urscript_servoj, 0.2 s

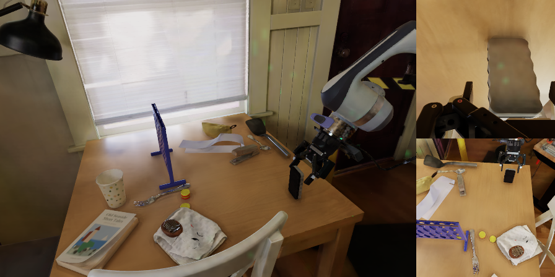R joints -87 33 54 -138 41 162 -117, 491 -201 77, 48 40 -79, -64 77 0, 88. Camera 418 521 595, 43 -77 -47, -89 -45 -7
servoj([-1.5171, 0.5693, 0.9451, -2.4005, 0.7194, 2.8297, -2.0481])
rq_move(0)

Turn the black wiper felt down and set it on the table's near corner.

rq_move(118)
